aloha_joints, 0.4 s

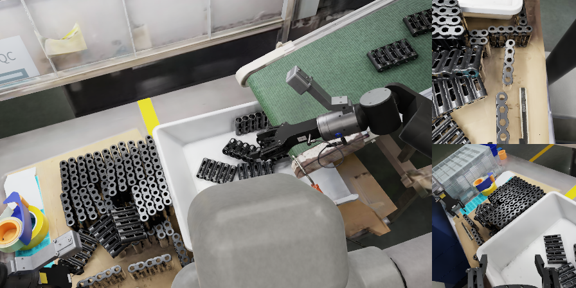R joints -64 93 68 -122 96 41 28, 357 -118 331, 25 81 -53, 81 -48 -34, 70. L joints 70 67 -51 -112 -18 4 -71, 237 350 99, 8 -49 -87, -98 -18 1, 39. Camera -91 101 1037, 55 -14 -82, -25 -97 0
[1.222, 1.176, -0.895, -1.958, -0.315, 0.065, -1.239, 0.56, -1.111, 1.628, 1.187, -2.135, 1.671, 0.713, 0.497, 0.99]

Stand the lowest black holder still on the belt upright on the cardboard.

[1.214, 1.139, -0.995, -1.996, -0.327, 0.105, -1.325, 0.57, -1.111, 1.628, 1.187, -2.135, 1.671, 0.713, 0.497, 1.00]
